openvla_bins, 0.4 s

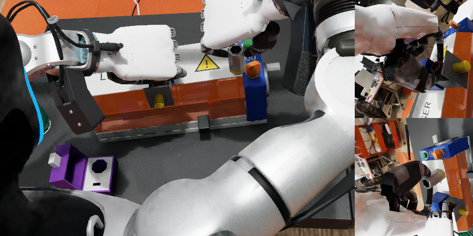R 86 -93 686, 19 27 94, -98 1 19, 24, tips 10 84 182, 0 124 182, -11 83 117, -28 85 117, -46 87 119. L -31 -63 776, 13 19 97, -98 14 11, 23, tips 6 -82 183, -4 -124 180, -16 -83 118, -33 -83 117, -51 -87 118. Camera 740, -16 -56 -81

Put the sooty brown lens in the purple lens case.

128 128 128 128 128 128 0 128 128 128 128 128 128 128 128 128 128 128 128 128 128 128 122 117 110 128 128 128 0 128 128 128 128 128 128 128 128 128 128 128 128 128 128 128
